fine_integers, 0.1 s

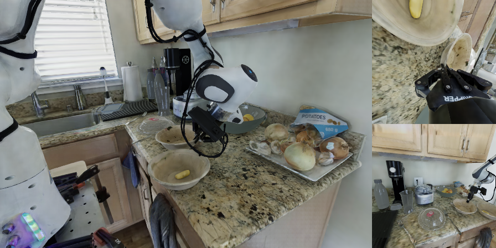R 532 77 64, -15 58 -80, -25 76 59, 7. Camera 118 -486 410, 51 78 -37, 83 -56 -5
53179,7706,6435,4474,-28918,-9616,715

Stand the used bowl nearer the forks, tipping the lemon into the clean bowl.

52849,8816,5085,4111,-28531,-9955,974
